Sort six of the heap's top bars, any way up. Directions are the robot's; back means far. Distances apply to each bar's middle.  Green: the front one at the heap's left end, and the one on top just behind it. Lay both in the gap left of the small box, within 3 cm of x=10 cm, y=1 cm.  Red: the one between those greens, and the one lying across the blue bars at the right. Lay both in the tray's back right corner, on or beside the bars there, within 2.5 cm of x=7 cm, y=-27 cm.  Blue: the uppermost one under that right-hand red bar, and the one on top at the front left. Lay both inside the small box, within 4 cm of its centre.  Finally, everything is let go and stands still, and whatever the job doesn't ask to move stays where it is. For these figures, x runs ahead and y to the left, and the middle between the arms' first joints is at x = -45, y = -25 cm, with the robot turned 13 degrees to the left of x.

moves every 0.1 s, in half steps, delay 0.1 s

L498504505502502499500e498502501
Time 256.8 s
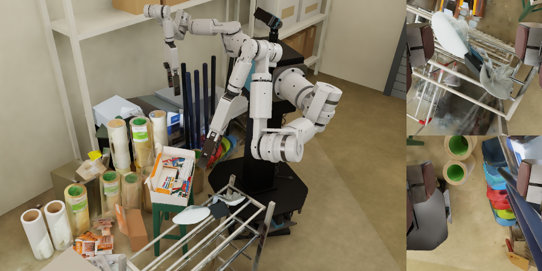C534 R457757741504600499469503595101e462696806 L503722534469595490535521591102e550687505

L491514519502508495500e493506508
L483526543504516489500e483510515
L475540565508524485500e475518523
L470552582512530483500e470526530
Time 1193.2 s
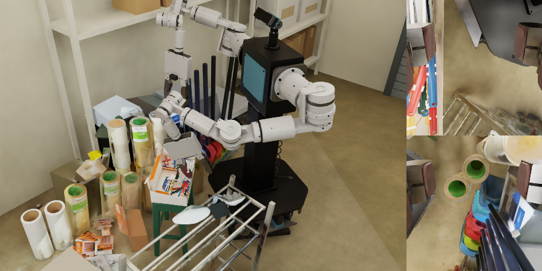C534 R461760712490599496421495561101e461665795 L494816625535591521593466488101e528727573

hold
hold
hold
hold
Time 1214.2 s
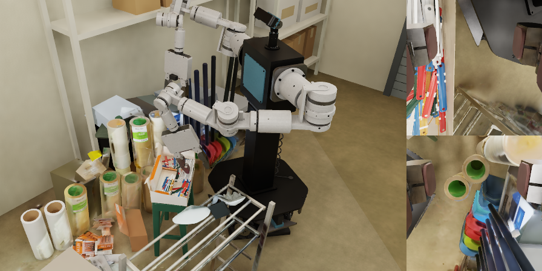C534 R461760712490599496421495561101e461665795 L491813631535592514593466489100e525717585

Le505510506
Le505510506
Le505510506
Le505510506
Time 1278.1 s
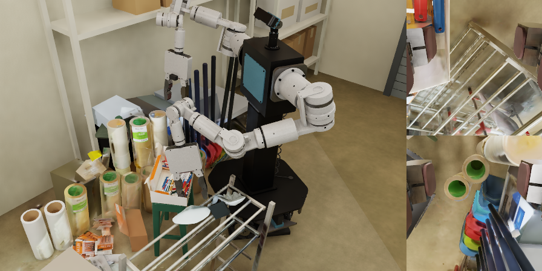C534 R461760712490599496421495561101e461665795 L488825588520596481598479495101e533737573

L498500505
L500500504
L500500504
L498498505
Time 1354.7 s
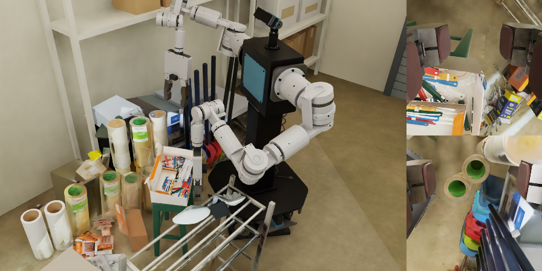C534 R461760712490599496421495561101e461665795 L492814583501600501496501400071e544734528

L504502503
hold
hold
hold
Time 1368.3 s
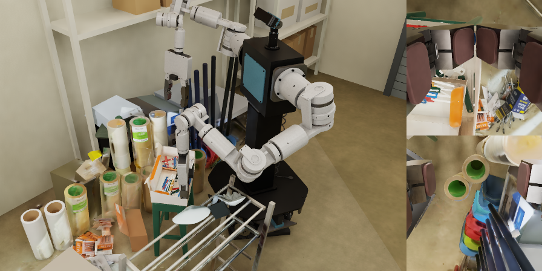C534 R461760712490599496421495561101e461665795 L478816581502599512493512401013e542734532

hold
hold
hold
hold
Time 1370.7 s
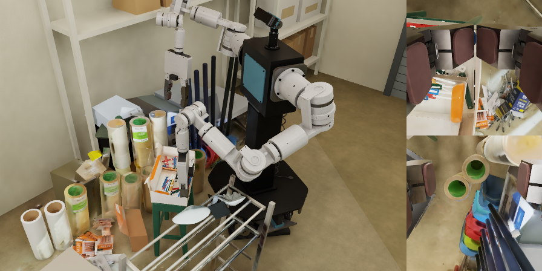C534 R461760712490599496421495561101e461665795 L477813581502599512493512401013e542735533

hold
hold
hold
hold
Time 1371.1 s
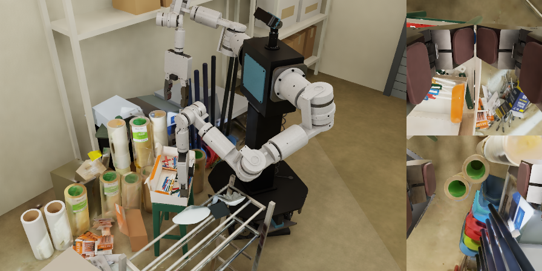C534 R461760712490599496421495561101e461665795 L477814581502599512493512401013e542735533

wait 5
L497470508503500501500
L493442514
L484432523512498501500
L482436528520498500500
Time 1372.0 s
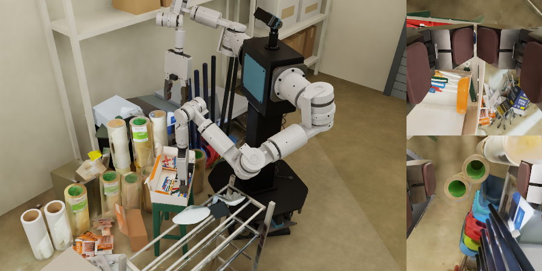C534 R461760712490599496421495561101e461665795 L477806584502599514493514401013e540732533

L472444526527498501500
L464452528529498502500
L462456522528496502500
L460456519528494502500
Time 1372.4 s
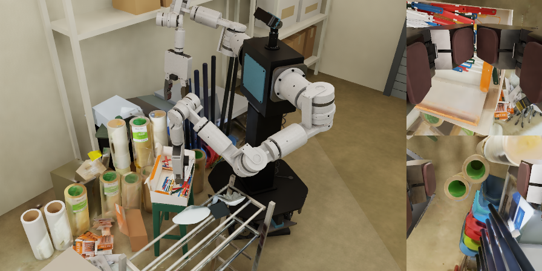C534 R461760712490599496421495561101e461665795 L471795590501595533494533406013e539728532

L476474509516496501500
L494494501
hold
hold
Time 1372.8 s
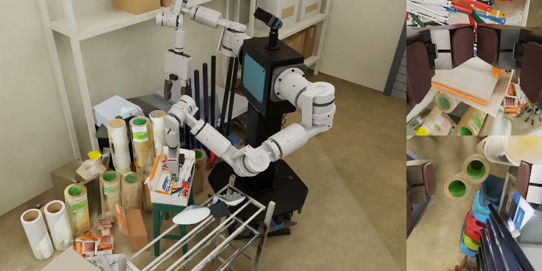C534 R461760712490599496421495561101e461665795 L467790591499591542496542409013e539727531

L493506512502500499500e494498507
L475522541507502497500e483496526
L455544570514502496500e474496548
L443562582514500496500e467494562
L443570575509498496500e467492566
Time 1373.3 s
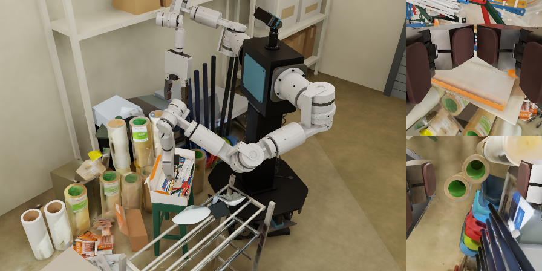C534 R461760712490599496421495561101e461665795 L460797601501588548496548412013e535726537

L450562554505496497500e473492559
L468542530e485496538
L488518512e494500516
hold
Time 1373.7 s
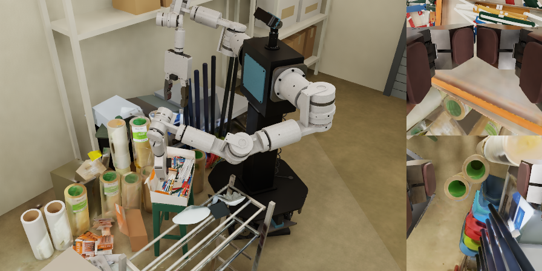C534 R461760712490599496421495561101e461665795 L451808611501586551498551414013e531724547

hold
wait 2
L500500500501500502512
L500500500501500502512
hold
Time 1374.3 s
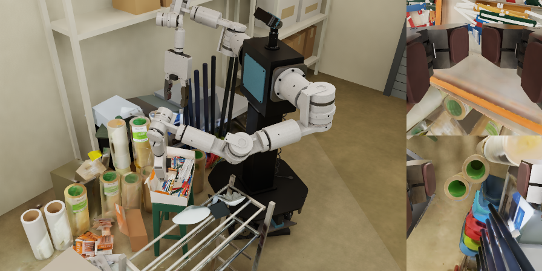C534 R461760712490599496421495561101e461665795 L451808611501586551497551414023e531725547

hold
hold
hold
hold
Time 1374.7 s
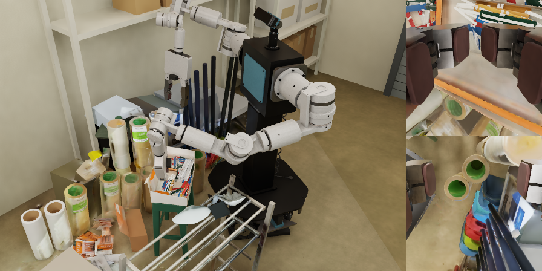C534 R461760712490599496421495561101e461665795 L451808612501586551497551414024e531725547

hold
hold
hold
hold
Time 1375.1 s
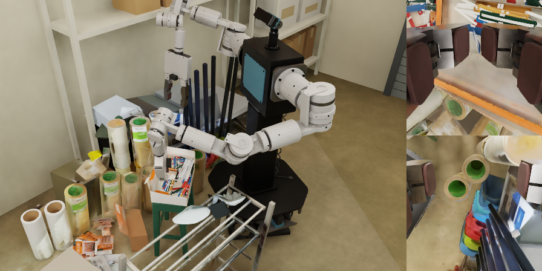C534 R461760712490599496421495561101e461665795 L451808612501586551497551414024e531725547

hold
hold
hold
hold
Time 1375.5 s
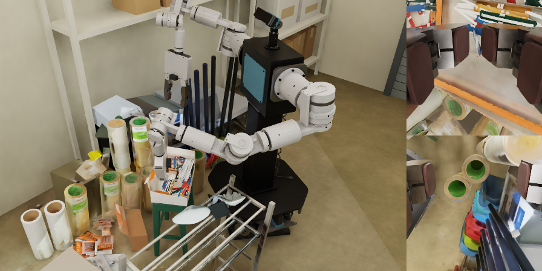C534 R461760712490599496421495561101e461665795 L451808611501586551497551414024e531725547

hold
hold
hold
hold
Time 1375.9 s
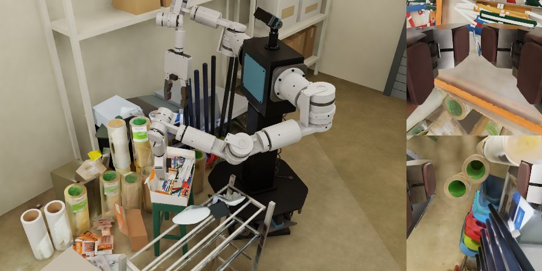C534 R461760712490599496421495561101e461665795 L451808611501586551497551414024e531725547

hold
hold
hold
hold
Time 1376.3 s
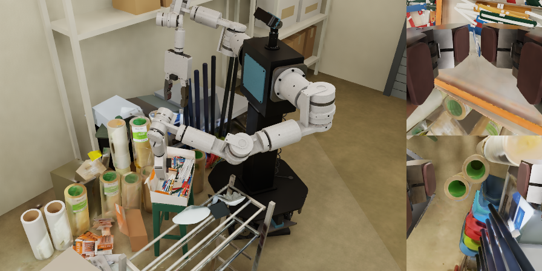C534 R461760712490599496421495561101e461665795 L451808611501586551497551414023e531725547

hold
hold
hold
hold
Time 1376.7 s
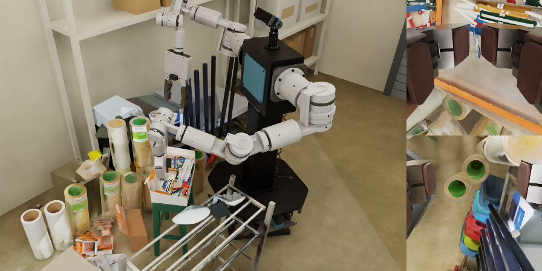C534 R461760712490599496421495561101e461665795 L451808611501586551497551414023e531725547

hold
hold
hold
hold
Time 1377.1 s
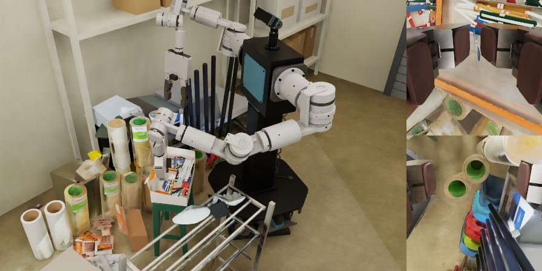C534 R461760712490599496421495561101e461665795 L451808611501586551497551414022e531725547

hold
hold
hold
hold
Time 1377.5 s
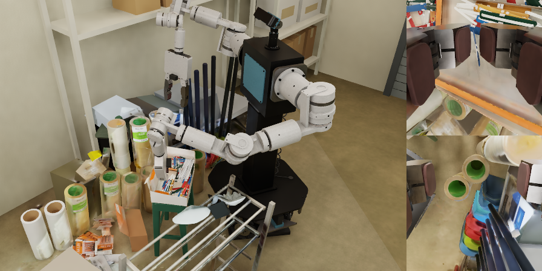C534 R461760712490599496421495561101e461665795 L451808611501586551497551414022e531725547

hold
hold
hold
hold
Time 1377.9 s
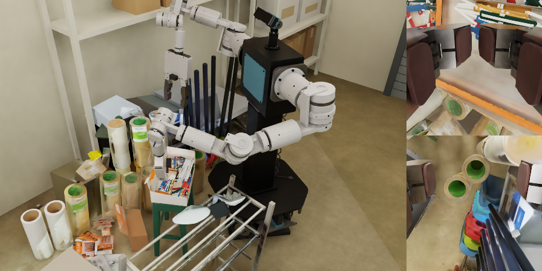C534 R461760712490599496421495561101e461665795 L451808611501586551497551414022e531725547

hold
hold
hold
L500490487
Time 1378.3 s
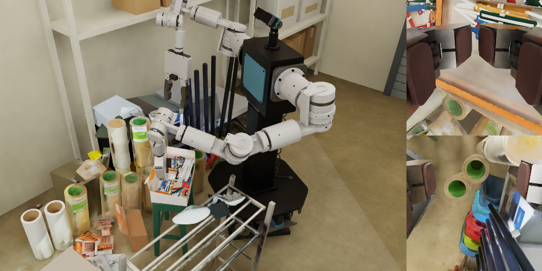C534 R461760712490599496421495561101e461665795 L451808611501586551497551414022e531725547

L503482474
L502480472
L501482473
L500482476
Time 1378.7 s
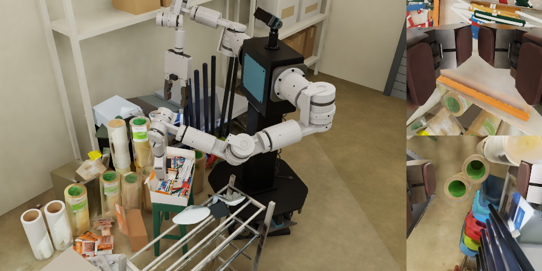C534 R461760712490599496421495561101e461665795 L451805607500586551497551414022e531724544

L502482475
L502472477e498476477
L501460478e496470478
L512450483482500500500
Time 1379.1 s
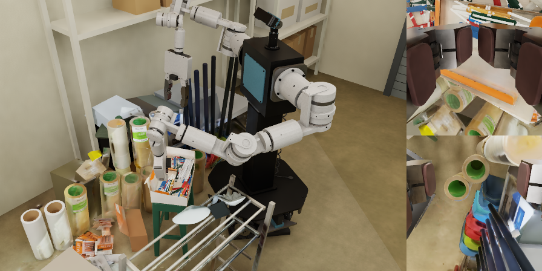C534 R461760712490599496421495561101e461665795 L452800603500586552497552414022e531721541

L527442496467500500500
L516462506479502503500
L502488504495502503500
hold
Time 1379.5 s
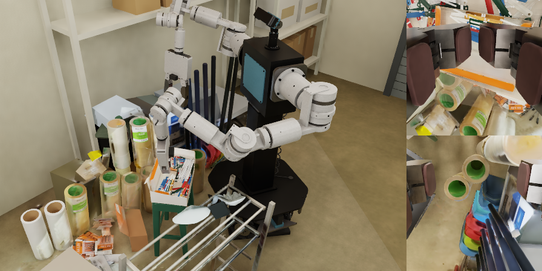C534 R461760712490599496421495561101e461665795 L455791602500592539497539408023e530716541

hold
hold
hold
hold
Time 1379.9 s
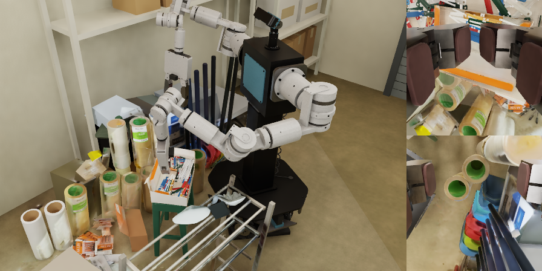C534 R461760712490599496421495561101e461665795 L455791602500592539497539408023e530716541

hold
hold
hold
hold
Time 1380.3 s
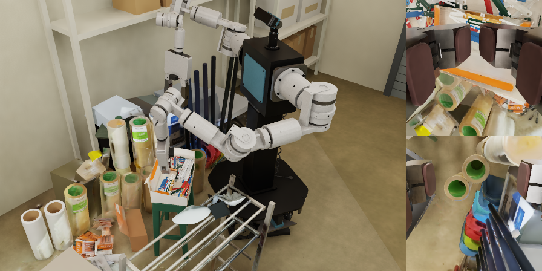C534 R461760712490599496421495561101e461665795 L455791602500592539497539408023e530716541

hold
hold
hold
hold
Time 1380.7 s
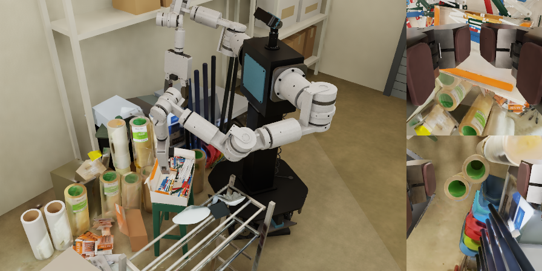C534 R461760712490599496421495561101e461665795 L455791602500592539497539408024e530716541

hold
hold
hold
hold
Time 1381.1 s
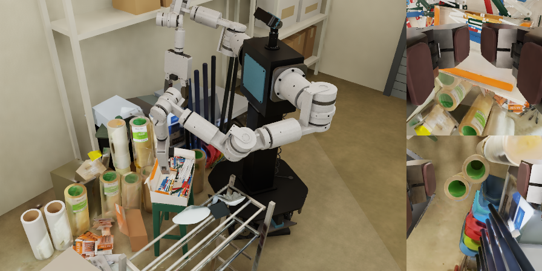C534 R461760712490599496421495561101e461665795 L455791601500592539497539408024e530716541

hold
hold
hold
hold
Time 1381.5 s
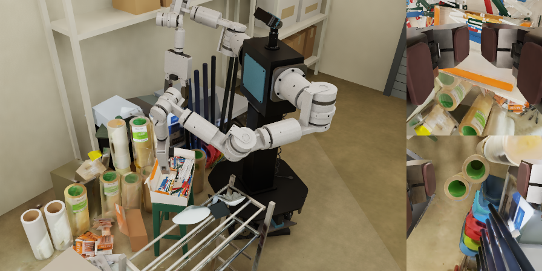C534 R461760712490599496421495561101e461665795 L455791601500592539497539408024e530716541

hold
hold
hold
hold
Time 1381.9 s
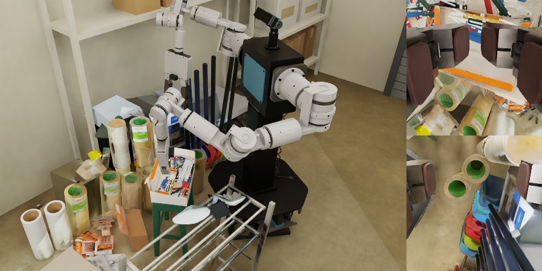C534 R461760712490599496421495561101e461665795 L455791601500592539497539408024e530716541

hold
hold
hold
hold
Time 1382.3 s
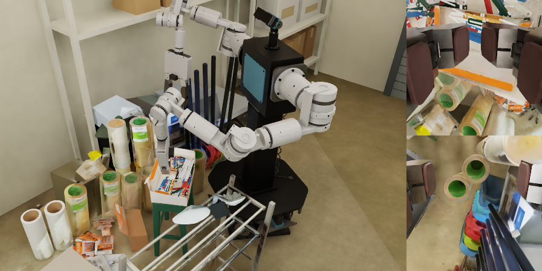C534 R461760712490599496421495561101e461665795 L455791601500592539497539408024e530716541

hold
hold
hold
hold
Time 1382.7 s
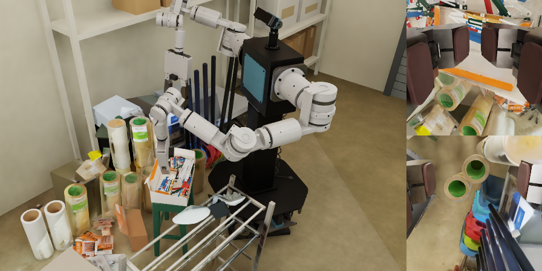C534 R461760712490599496421495561101e461665795 L455791601500592539497539408024e530716541

hold
hold
hold
hold
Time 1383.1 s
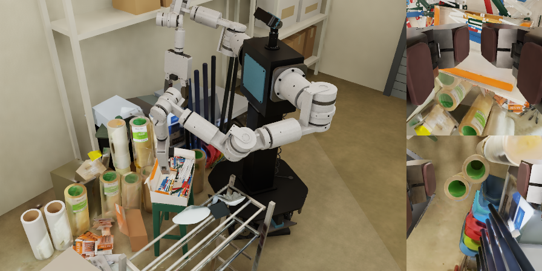C534 R461760712490599496421495561101e461665795 L455791601500592539497539408023e530716541

hold
hold
hold
hold
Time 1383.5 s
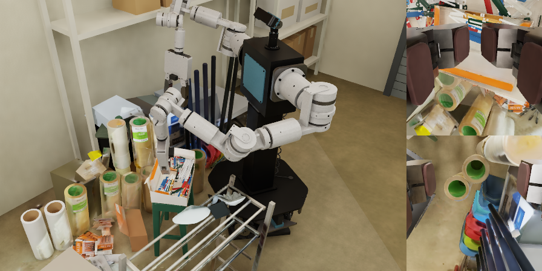C534 R461760712490599496421495561101e461665795 L455791601500592539497539408023e530716541

hold
hold
hold
hold
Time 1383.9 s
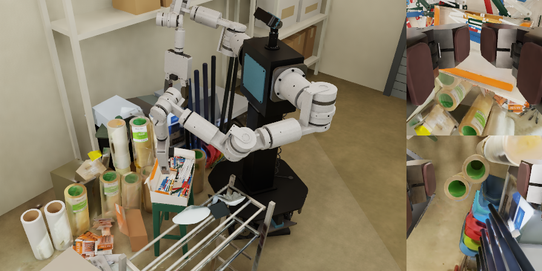C534 R461760712490599496421495561101e461665795 L455791601500592539497539408022e530716541

hold
hold
hold
hold
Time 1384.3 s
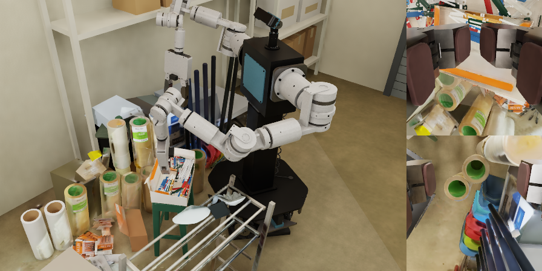C534 R461760712490599496421495561101e461665795 L455791601500592539497539408022e530716541

hold
hold
hold
hold
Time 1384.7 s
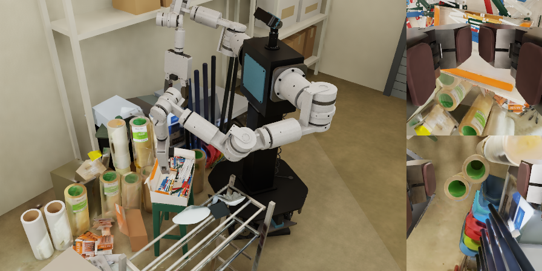C534 R461760712490599496421495561101e461665795 L455791601500592539497539408022e530716541

hold
hold
hold
hold
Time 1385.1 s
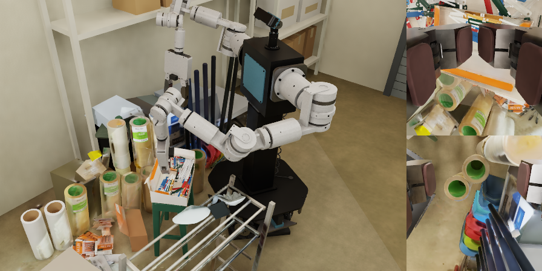C534 R461760712490599496421495561101e461665795 L455791601500592539497539408022e530716541

hold
hold
hold
hold
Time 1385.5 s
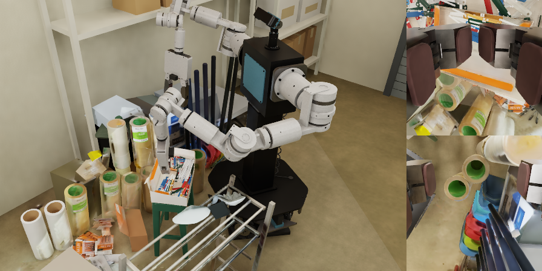C534 R461760712490599496421495561101e461665795 L455791601500592539497539408023e530716541

hold
hold
hold
hold
